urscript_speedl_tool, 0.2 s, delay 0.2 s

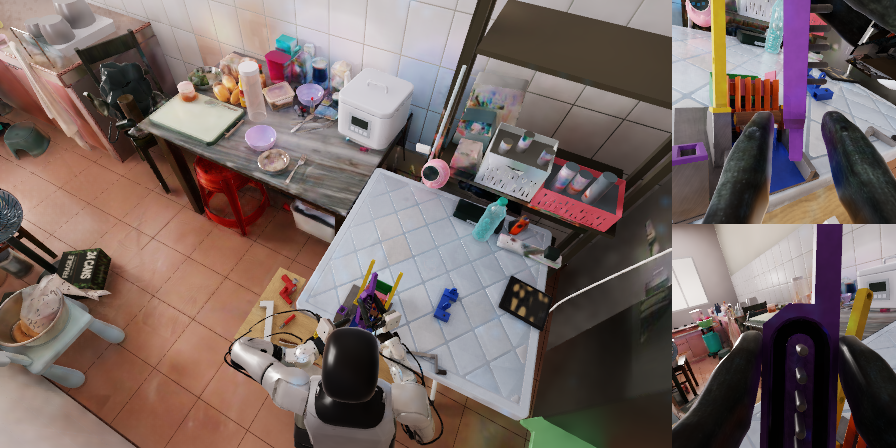R 110 988 416, -41 -22 89, 86 25 45, 42. L 65 1062 365, 84 2 54, 52 -27 -81, 29. Camera 1199, 1 82 57, 100 -2 0

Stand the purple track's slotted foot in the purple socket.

speedl(in_tool([0.000, 0.000, 0.000, 0.00, 0.00, 0.00]), a=5) # right
rq_move(255) # right
speedl(in_tool([-0.002, -0.002, 0.021, 0.00, 0.00, 0.00]), a=5) # left
rq_move(166) # left
